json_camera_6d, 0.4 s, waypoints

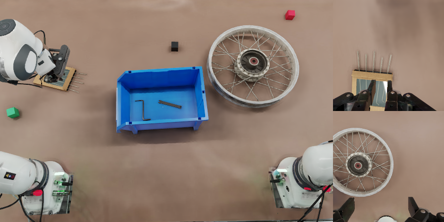R 565 -382 746, 4 43 90, 100 2 -5, 86. L -465 -152 1043, 2 29 96, -15 95 -28, 20. Camera 1065, -1 -33 -94
{"right": {"position": [0.565, -0.382, 0.746], "rotation": [0.041, -0.901, 0.431, 0.998, 0.021, -0.051], "gripper": 0.086}, "left": {"position": [-0.465, -0.152, 1.043], "rotation": [0.988, 0.143, -0.062, -0.155, 0.946, -0.284], "gripper": 0.020}}

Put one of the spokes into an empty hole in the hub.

{"right": {"position": [0.565, -0.382, 0.746], "rotation": [0.041, -0.901, 0.431, 0.998, 0.021, -0.051], "gripper": 0.086}, "left": {"position": [-0.456, -0.123, 1.109], "rotation": [0.935, 0.332, -0.129, -0.354, 0.902, -0.248], "gripper": 0.016}}
